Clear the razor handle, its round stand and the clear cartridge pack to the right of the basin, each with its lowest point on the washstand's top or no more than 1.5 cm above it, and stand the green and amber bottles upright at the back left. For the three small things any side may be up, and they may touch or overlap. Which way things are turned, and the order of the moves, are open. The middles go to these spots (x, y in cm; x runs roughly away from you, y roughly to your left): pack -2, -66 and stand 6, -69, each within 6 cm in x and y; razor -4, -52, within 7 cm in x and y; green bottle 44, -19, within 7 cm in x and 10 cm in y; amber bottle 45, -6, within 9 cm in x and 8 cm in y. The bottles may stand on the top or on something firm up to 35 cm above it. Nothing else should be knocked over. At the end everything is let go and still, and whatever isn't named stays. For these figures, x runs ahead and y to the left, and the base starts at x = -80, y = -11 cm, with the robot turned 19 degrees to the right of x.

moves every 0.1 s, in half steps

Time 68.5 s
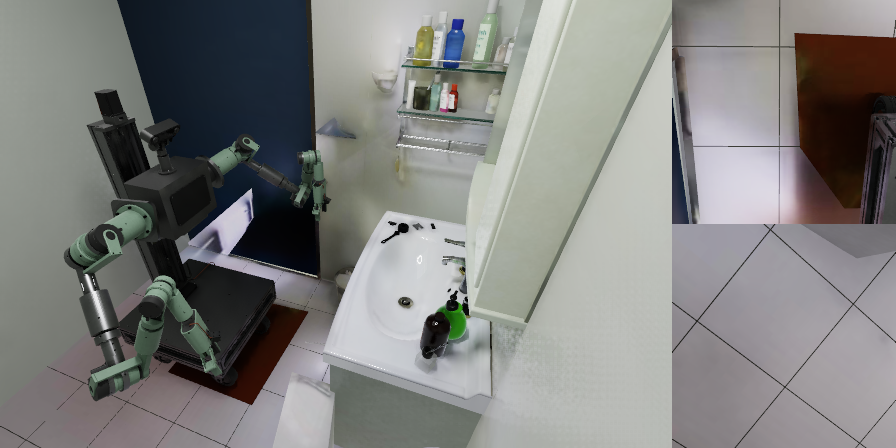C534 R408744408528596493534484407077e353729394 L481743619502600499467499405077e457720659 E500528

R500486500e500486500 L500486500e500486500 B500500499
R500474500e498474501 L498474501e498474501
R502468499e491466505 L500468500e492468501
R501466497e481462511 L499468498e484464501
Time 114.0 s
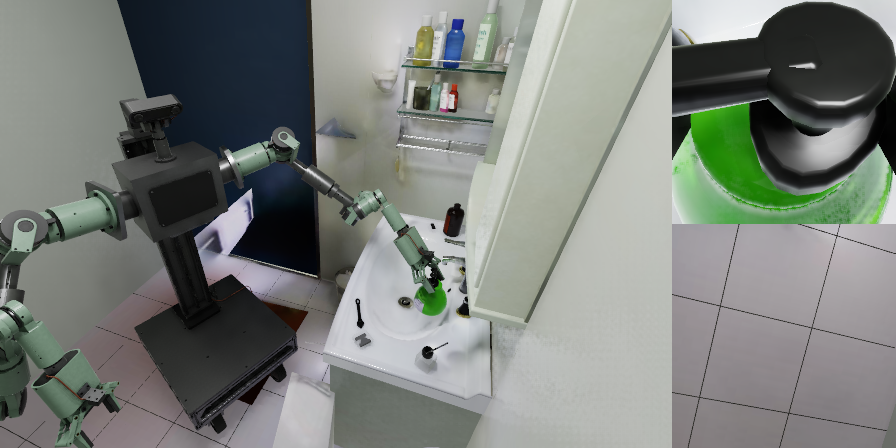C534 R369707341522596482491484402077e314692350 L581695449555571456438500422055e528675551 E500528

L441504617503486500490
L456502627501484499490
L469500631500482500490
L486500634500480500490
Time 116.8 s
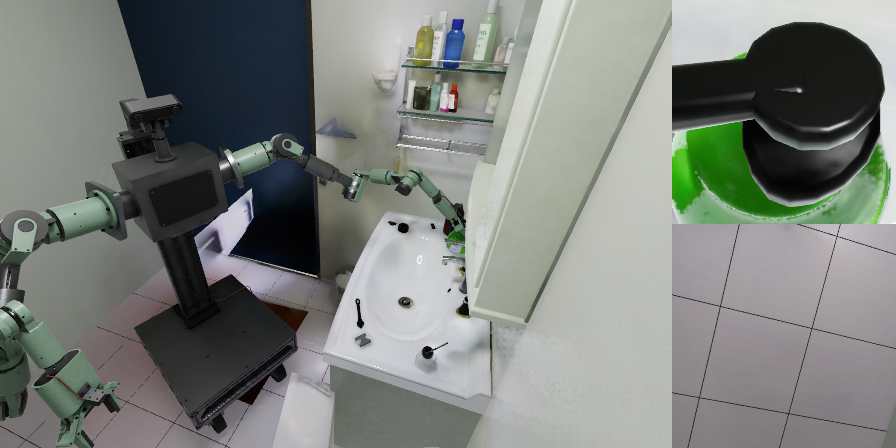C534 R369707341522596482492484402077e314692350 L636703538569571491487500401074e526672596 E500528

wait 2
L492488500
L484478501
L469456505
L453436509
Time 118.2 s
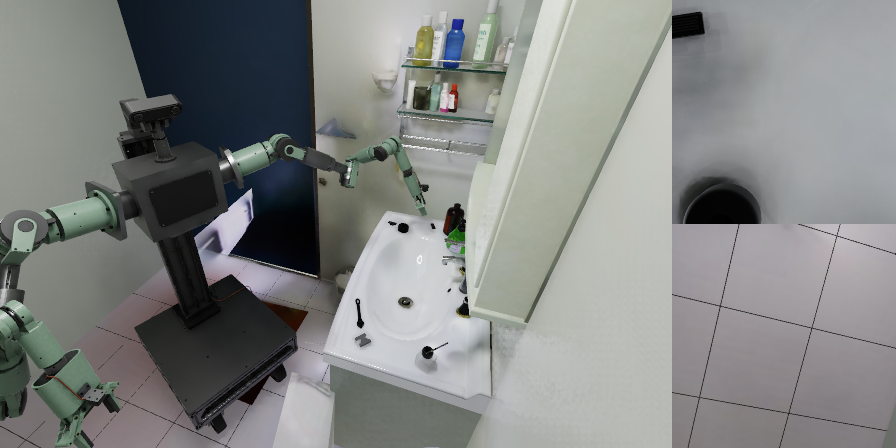C534 R369707341522596482492484402077e314692350 L594698564543590493485500401074e517665618 E500528

L421548565505502528500
L434544556504500518500
L454532536503500511500e472524517
L470520524501500507500
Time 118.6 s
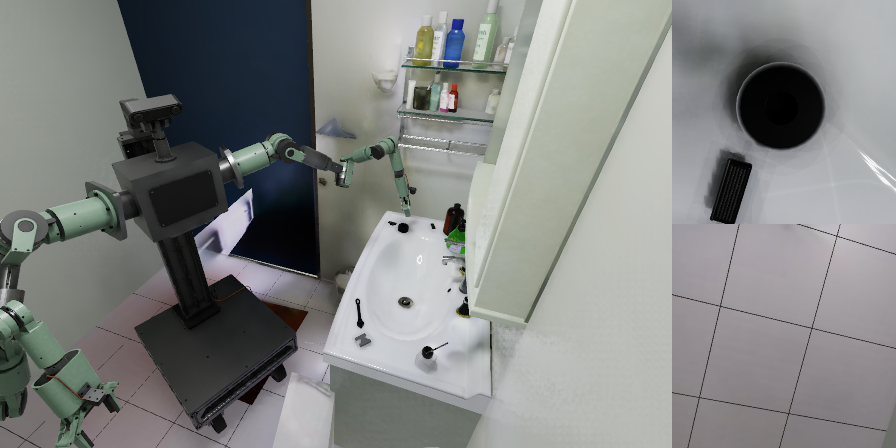C534 R369707341522596482492484402077e314692350 L582706574531595496484501401074e512668623 E500528

L487508510
L497502503
hold
hold
L497510500
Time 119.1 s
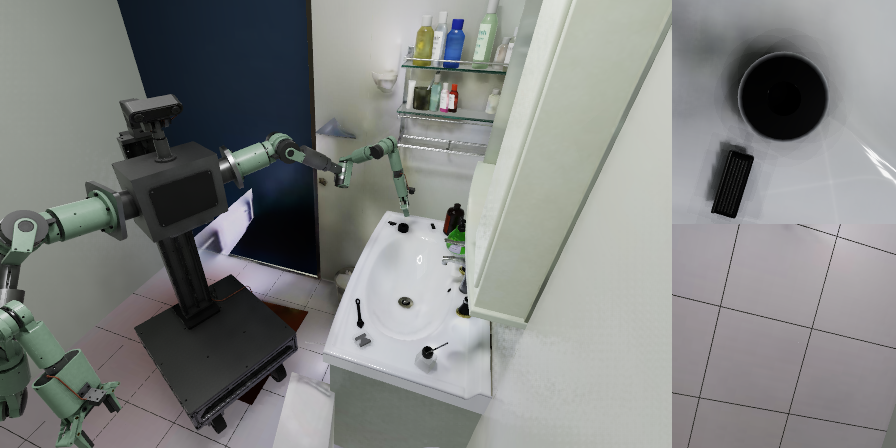C534 R369707341522596482492484402077e314692350 L581707575530595495484500401074e510669624 E500528

L497520500
L492544500
L489564500
L489572500
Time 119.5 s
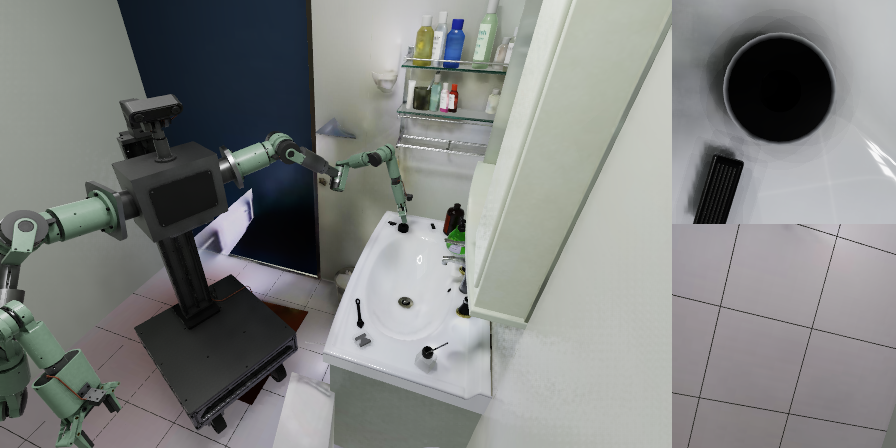C534 R369707341522596482492484402077e314692350 L580716575530595495484500401074e506675624 E500528

L494572500
L497554500
L499538501
L501524501
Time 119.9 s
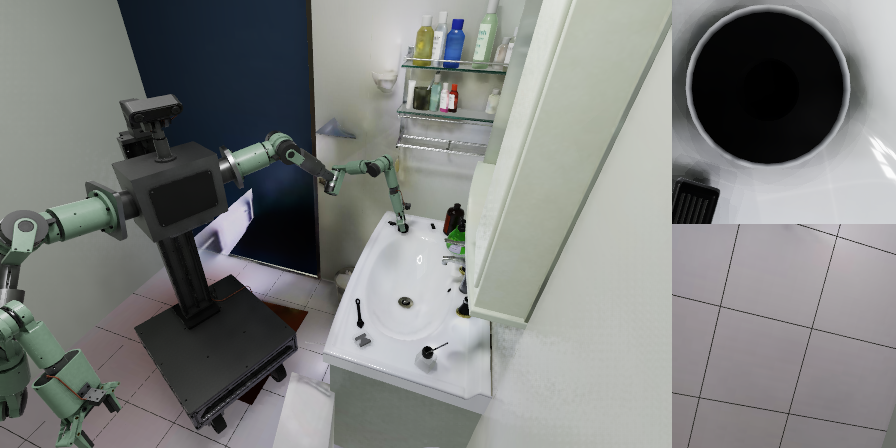C534 R369707341522596482492484402077e314692350 L579726574530595495484500401074e501680624 E500528

L500520500
L500510500500500500460
L500502500500500500460
L500500500499500499460
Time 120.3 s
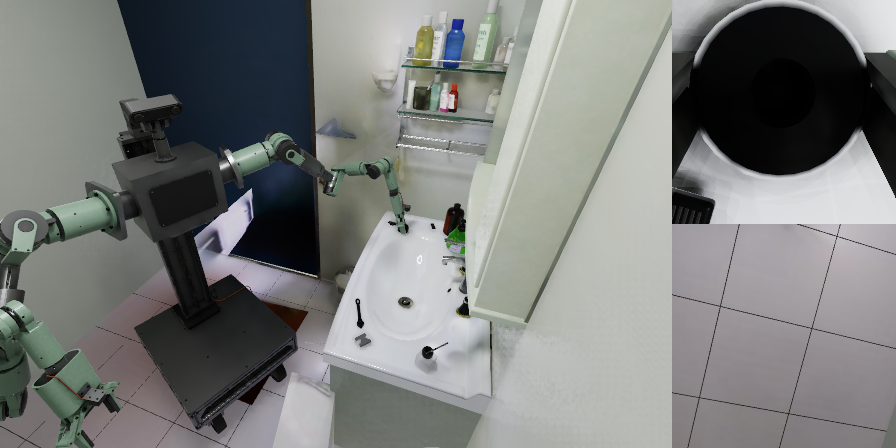C534 R369707341522596482492484402077e314692350 L579728574531595494484499401049e500681623 E500528

L500500500500500500460
L499500501500500500460
L500500500500500500460
L500488500
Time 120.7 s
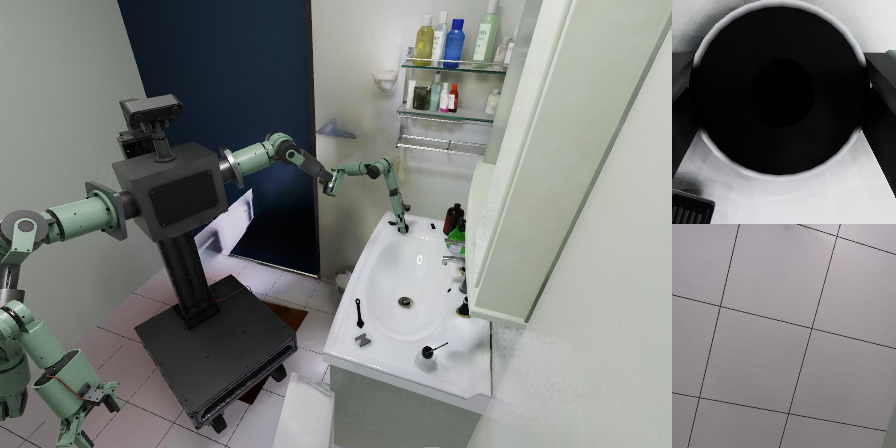C534 R369707341522596482492484402077e314692350 L579728574531595495484500401049e500680624 E500528

L500476500
L500456500
L500440500
L503448500
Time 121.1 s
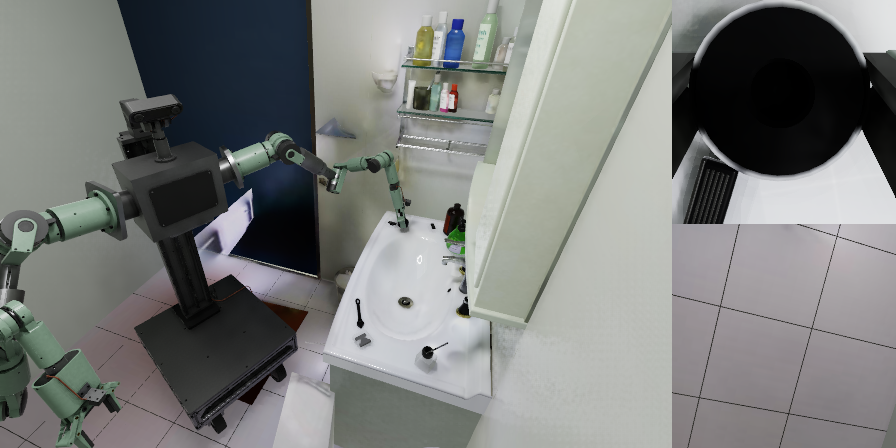C534 R369707341522596482492484402077e314692350 L579720575530595496484501401049e503677624 E500528

L503466500
L500484500
L500494500
hold
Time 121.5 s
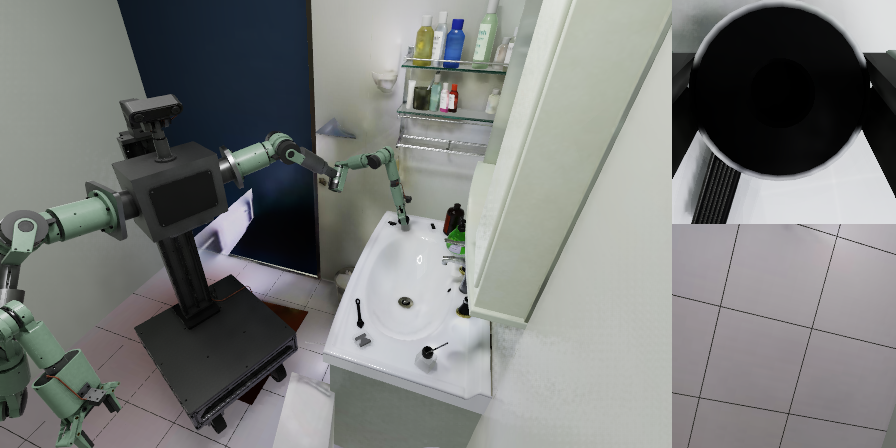C534 R369707341522596482492484402077e314692350 L579717575530595496484501401049e505675624 E500528

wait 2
L496498487
L495494474
L488490442500506500490
L483486413500508500490
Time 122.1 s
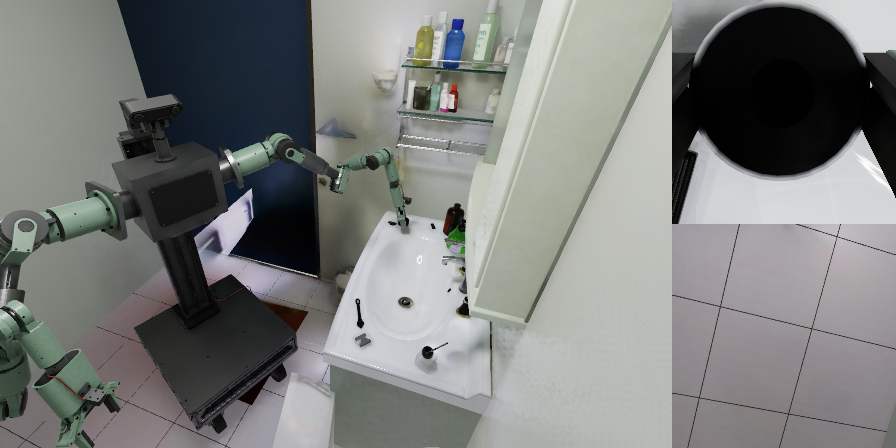C534 R369707341522596482492484402077e314692350 L577716567530595495483500402049e509675620 E500528

L478482391499512499490
L476480378499514499490
L475482371500516500490
L474486372500518500490
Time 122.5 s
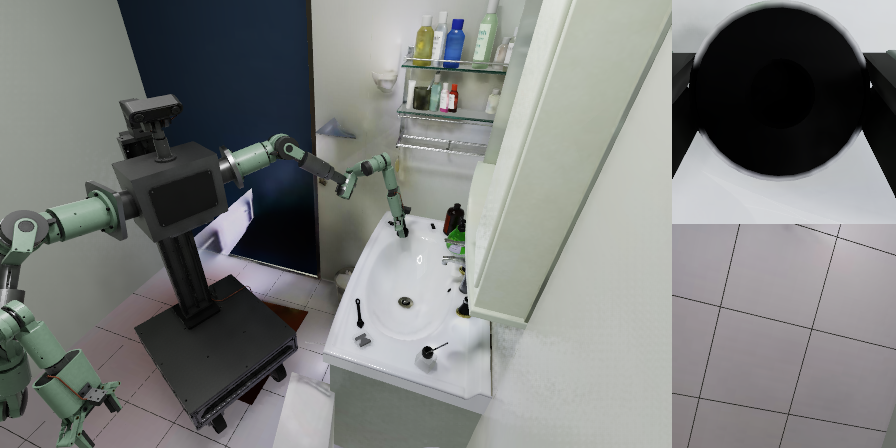C534 R369707341522596482492484402077e314692350 L572712542529595492473500404049e519675605 E500528

L474488369499520499490
L472492371500522500490
L475496374500520500490e526512394
L474496369499522499490e520512391
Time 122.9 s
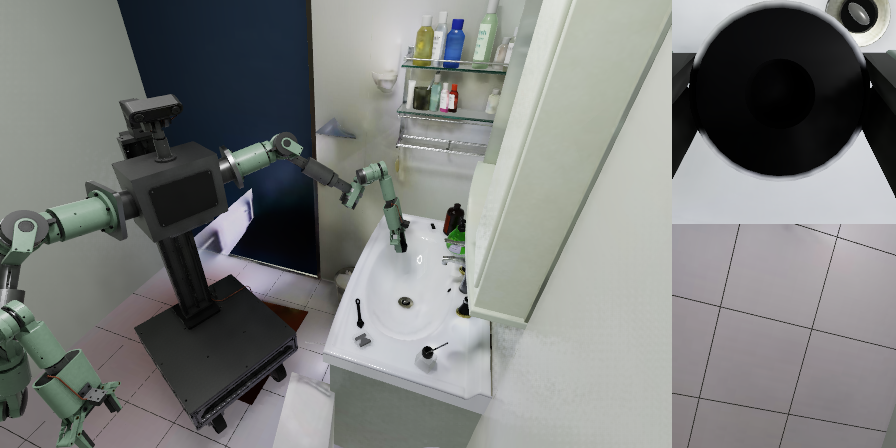C534 R369707341522596482492484402077e314692350 L565711514528595487458500409049e526677584 E500528

L472496368499522499490
L472496368500522500490
L471496369500524500490
L471496372497524500490
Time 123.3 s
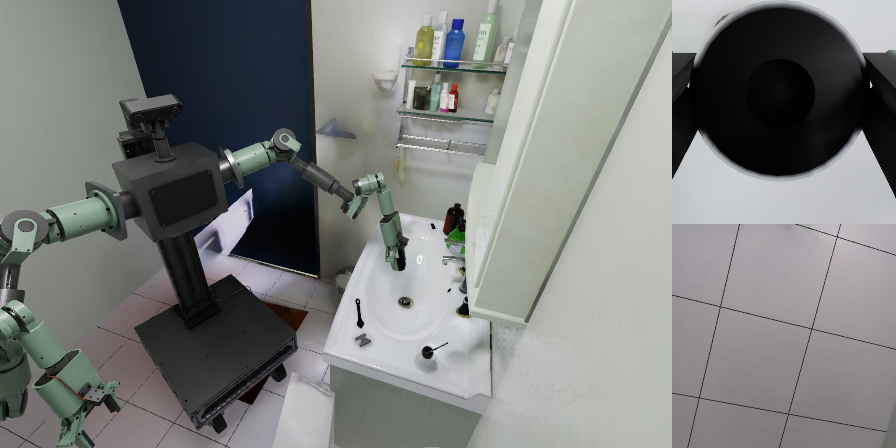C534 R369707341522596482492484402077e314692350 L560711487525595483443500418049e528676562 E500528

L474496372497522500490
L471496369500522500490
L471496369500520500490
L471496369499520499490
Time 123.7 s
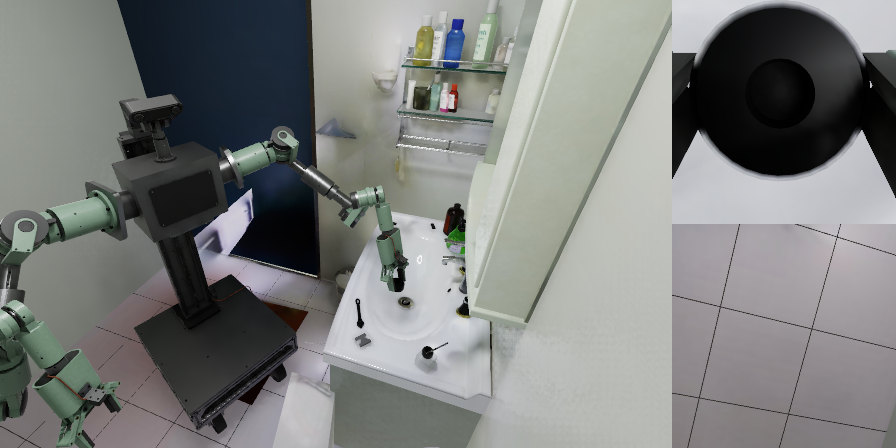C534 R369707341522596482492484402077e314692350 L554711460522595479431500428049e527673541 E500528

L471496372499518499490
L470494368500518500490
L471494369500516500490
L471494369497514500490
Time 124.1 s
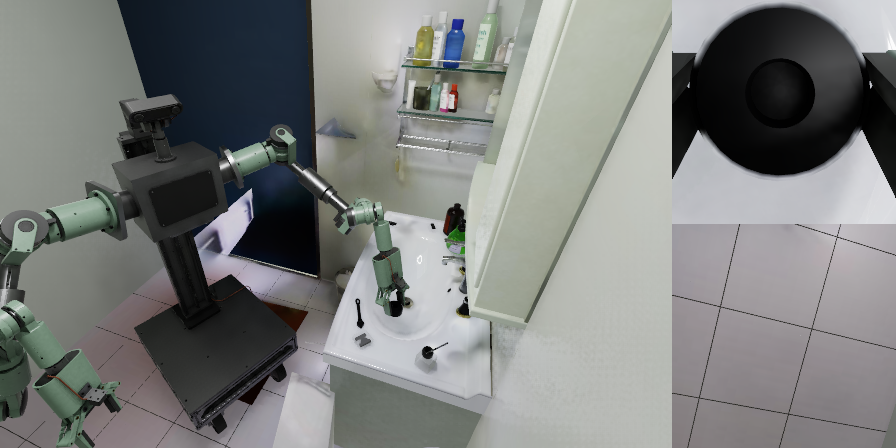C534 R369707341522596482492484402077e314692350 L548711433519595476423500437049e521667521 E500528

L471506378499512501490
L472514385500510500490
L480542422
L488566453
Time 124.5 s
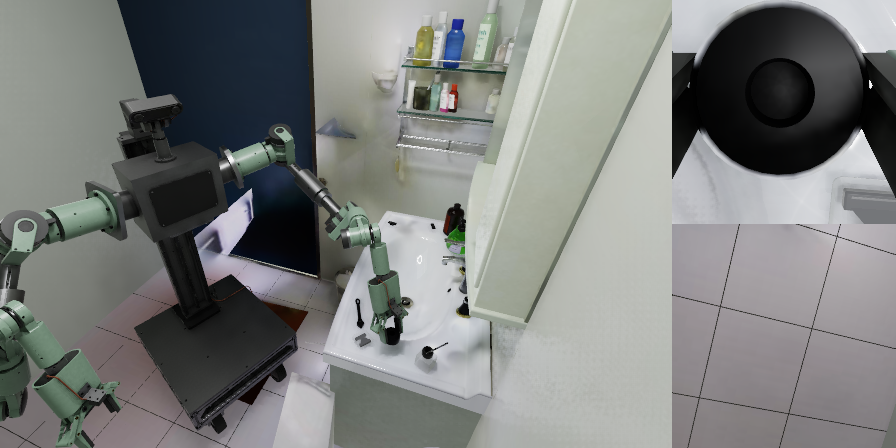C534 R369707341522596482492484402077e314692350 L543717412518595474419499442049e514662506 E500528

L495564480
L497550494
L499534501
L497524500
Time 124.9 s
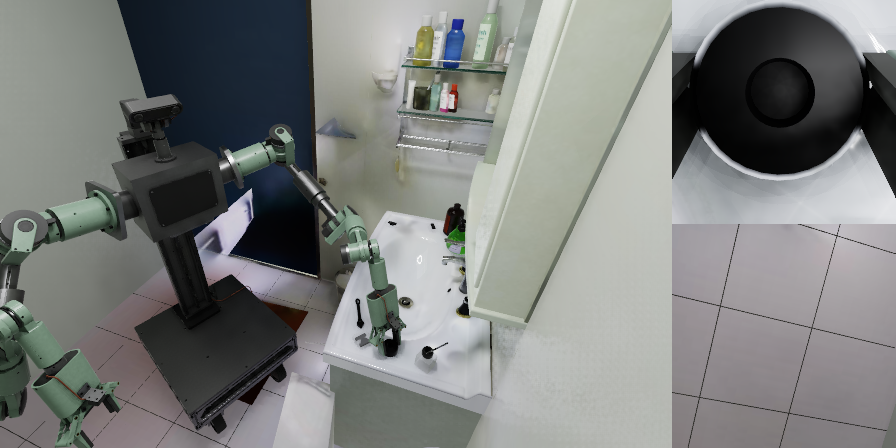C534 R369707341522596482491484402077e314692350 L543727411518595475419500441049e511665505 E500528

L500512500500500500527
L500504500500500500527
L500500500500500500525
L500500500500500500510
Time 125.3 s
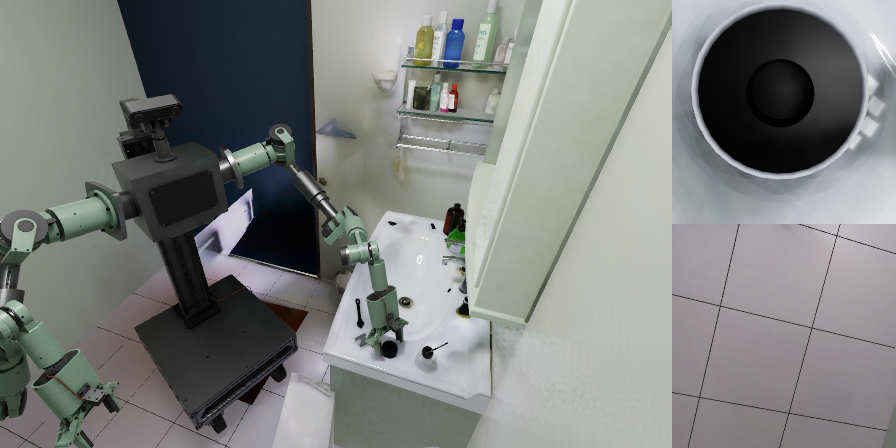C534 R369707341522596482491484402077e314692350 L543728410518595474419500441074e511666505 E500528

hold
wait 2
L500486500
L500474500
L500444500
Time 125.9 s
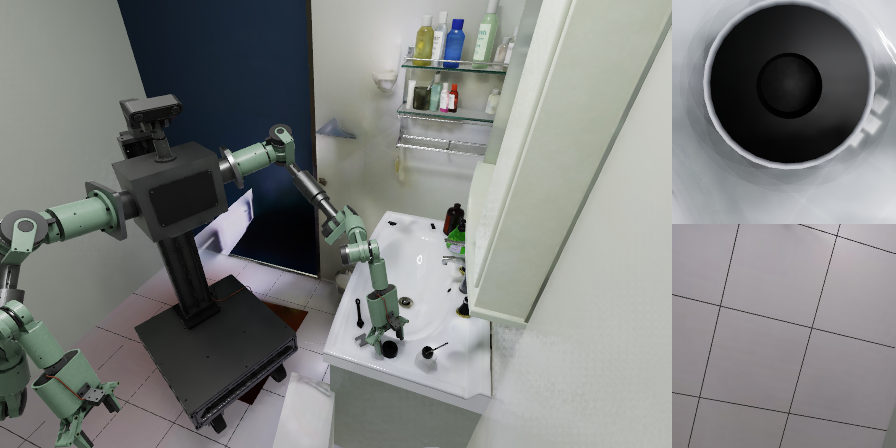C534 R369707341522596482491484402077e314692350 L543725411519595476419501441075e512664505 E500528

L500420500
L487398515
L476390535
L470410546
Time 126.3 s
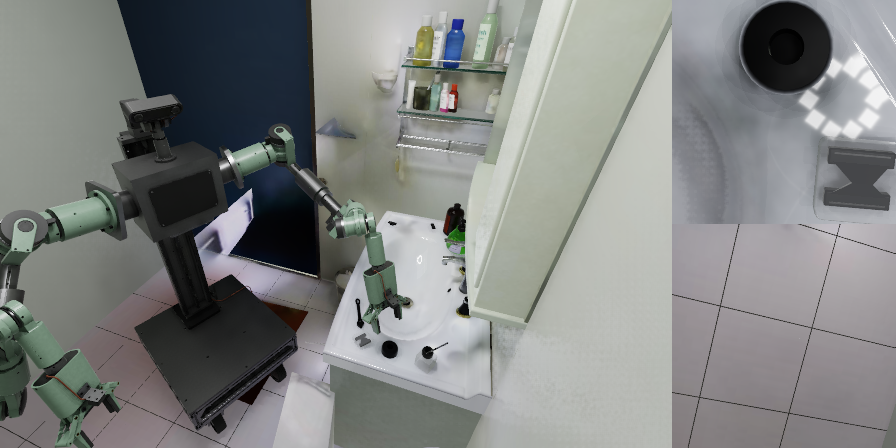C534 R369707341522596482491484402077e314692350 L539704416519595475419501441075e515658505 E500528

L464434552
L474460539
L486476525
L493488510
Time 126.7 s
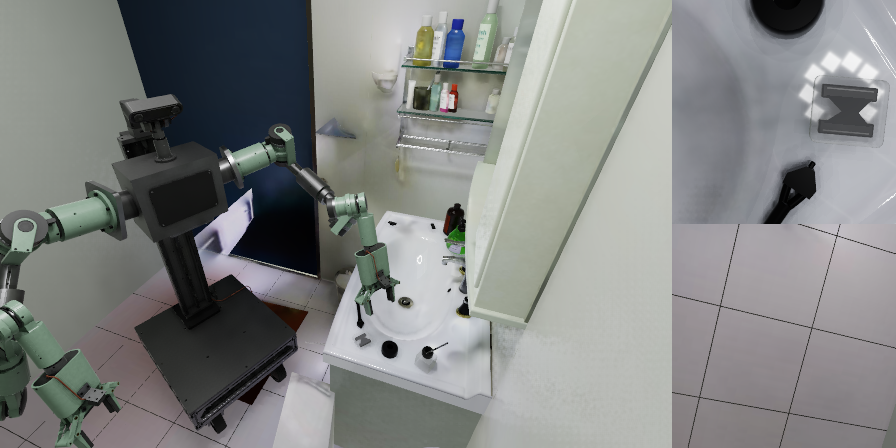C534 R369707341522596482491484402077e314692350 L535696423519595475419501441075e517658508 E500528

L497496503
hold
hold
hold
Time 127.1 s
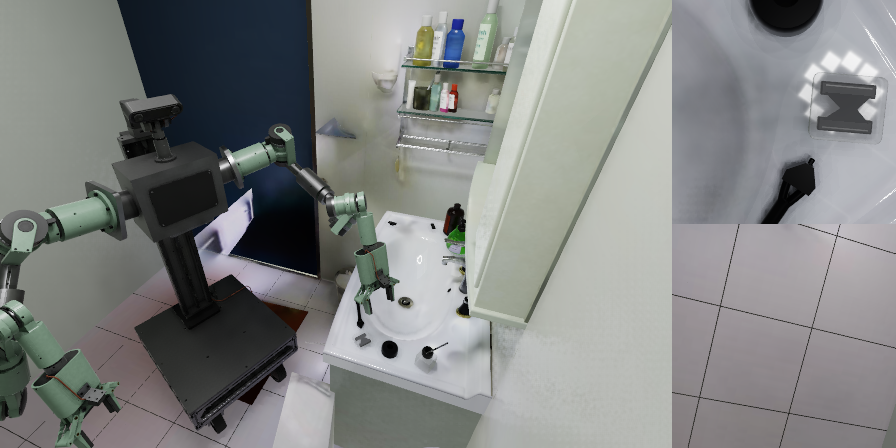C534 R369707341522596482491484402077e314692350 L534696423519595475419501442075e517658508 E500528

hold
hold
hold
hold
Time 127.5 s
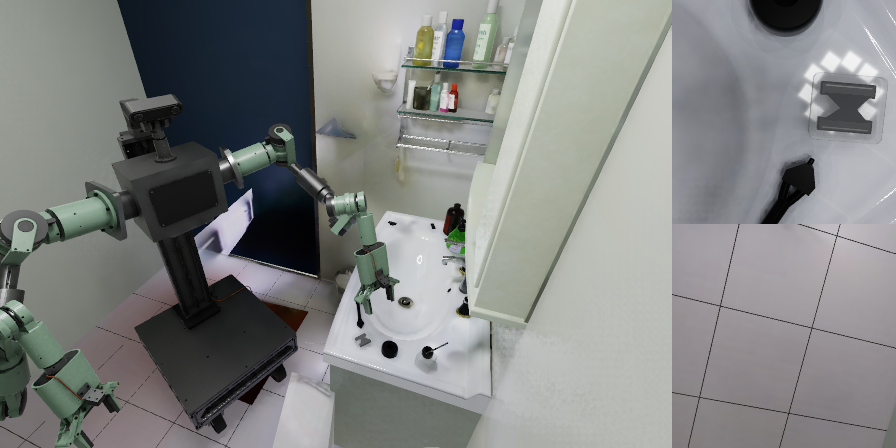C534 R369707341522596482491484402077e314692350 L534696423519595475419501441075e517658508 E500528

hold
hold
hold
hold
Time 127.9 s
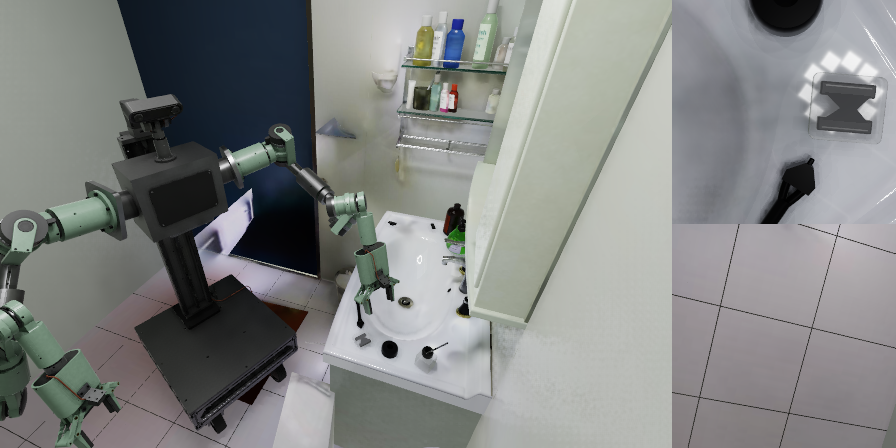C534 R369707341522596482491484402077e314692350 L534696423519595475419501441075e517658508 E500528

done
